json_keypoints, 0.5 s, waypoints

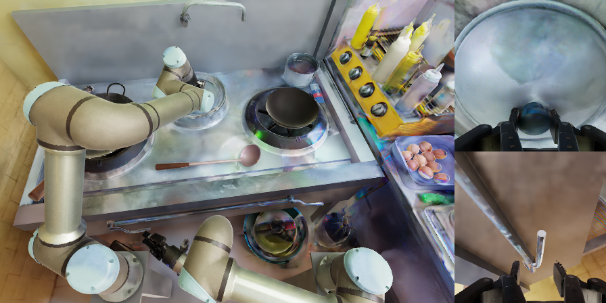R 153 344 -117, 51 86 -1, -35 20 -91, 44. L 793 167 105, 44 -11 -89, 24 97 1, 40. Camera -86 13 944, 53 0 -85, 0 -100 1
{"right": {"points": [91.5, 241.2, -116.5, 164.4, 337.7, -88.0, 141.8, 350.8, -146.7]}, "left": {"points": [739.8, 179.7, 212.3, 800.1, 196.0, 105.6, 785.5, 138.0, 105.3]}}

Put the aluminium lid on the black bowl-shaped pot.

{"right": {"points": [91.6, 241.2, -116.5, 164.4, 337.7, -88.0, 141.8, 350.7, -146.7]}, "left": {"points": [741.2, 179.3, 236.0, 795.7, 176.7, 128.6, 790.7, 157.0, 128.5]}}
